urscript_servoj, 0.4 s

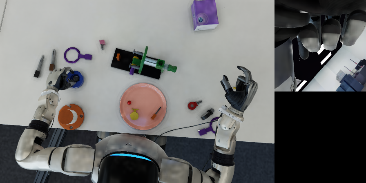R joints 19 -54 -19 -23 17 10 -19, 302 -277 269, 80 56 -21, -57 62 -53, 38, tips -14 -72 126, -14 -123 125, -1 -82 78, 13 -84 74, 29 -88 66. L joints 17 67 -13 -2 -5 12 -2, 258 272 35, 28 -65 -71, 92 39 2, 32, tips 20 67 134, 18 112 133, 20 80 83, 32 82 74, 44 86 63. Camera 132 -11 899, 12 2 -99, 13 -99 0
servoj([0.3277, -0.9445, -0.3373, -0.3946, 0.2928, 0.1705, -0.3377]) # right
rq_move(142) # right
set_thumb([-0.014, -0.072, 0.126]) # right
set_index([-0.014, -0.123, 0.125]) # right
set_middle([-0.001, -0.082, 0.078]) # right
set_ring([0.013, -0.084, 0.074]) # right
set_little([0.029, -0.088, 0.066]) # right
servoj([0.2908, 1.1687, -0.2253, -0.0407, -0.0791, 0.2081, -0.0281]) # left
rq_move(160) # left
set_thumb([0.020, 0.067, 0.134]) # left
set_index([0.018, 0.112, 0.133]) # left
set_middle([0.020, 0.080, 0.083]) # left
set_ring([0.032, 0.082, 0.074]) # left
set_little([0.044, 0.086, 0.063]) # left

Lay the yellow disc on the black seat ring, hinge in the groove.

rq_move(136) # right
set_ring([0.013, -0.084, 0.073]) # right
servoj([0.1506, 1.2020, -0.2733, -0.0647, -0.0716, 0.2219, -0.1327]) # left
rq_move(148) # left
set_thumb([0.020, 0.068, 0.134]) # left
set_middle([0.020, 0.080, 0.082]) # left
